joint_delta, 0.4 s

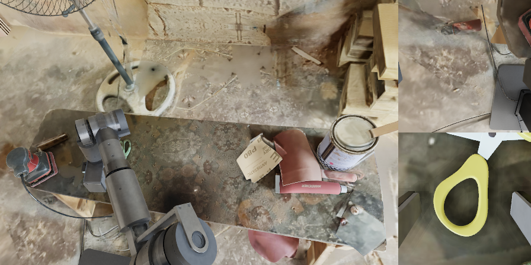R joints 152 -98 -138 -40 56 85 -67, 482 14 18, -7 33 -94, 98 22 0, 60. L joints -116 -87 104 -110 -12 135 -22, 454 432 155, -1 1 -100, 4 -100 -1, 80. Camera 315 -461 727, 43 24 -87, 18 -97 -18

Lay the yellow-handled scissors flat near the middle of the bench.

R490492531512471503482499
